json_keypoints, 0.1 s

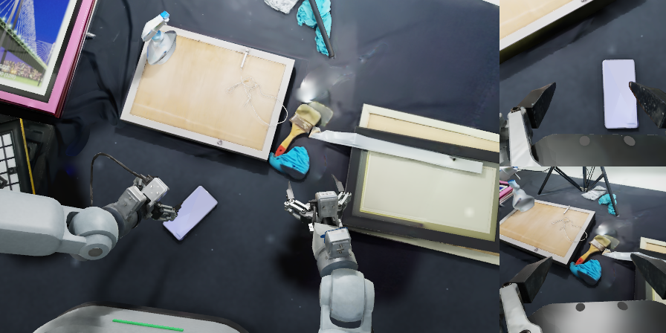R 414 -325 239, 78 23 -59, 27 -96 -2, 101. L 352 19 109, 40 -30 -86, -61 -79 -1, 93. Camera 290 -197 1246, 13 2 -99, 13 -99 0
{"right": {"points": [320.9, -351.9, 309.6, 397.7, -266.2, 239.9, 430.4, -383.1, 238.1]}, "left": {"points": [303.9, 55.5, 212.8, 317.7, -25.5, 108.6, 386.4, 64.0, 109.3]}}

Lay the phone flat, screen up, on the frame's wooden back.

{"left": {"points": [273.6, 40.7, 205.0, 283.6, -38.9, 99.3, 352.9, 51.0, 99.1]}}
